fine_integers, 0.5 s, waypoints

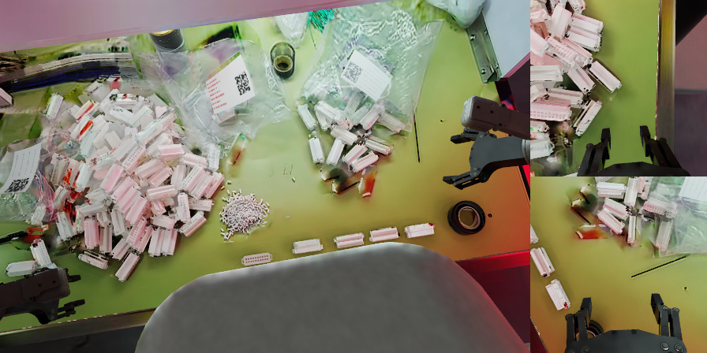R 304 -338 119, 21 46 -86, 91 -42 0, 72. L 179 366 62, 6 -50 -86, -99 -13 0, 37. Camera 117 33 889, 26 -4 -97, -15 -99 0
30425,-33795,11900,-23500,-14955,-6363,7171,17872,36626,6221,20589,-18013,5559,3662

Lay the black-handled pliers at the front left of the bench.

30499,-33811,11904,-23516,-14949,-6351,7240,18456,46089,6059,26390,-11994,5551,3652
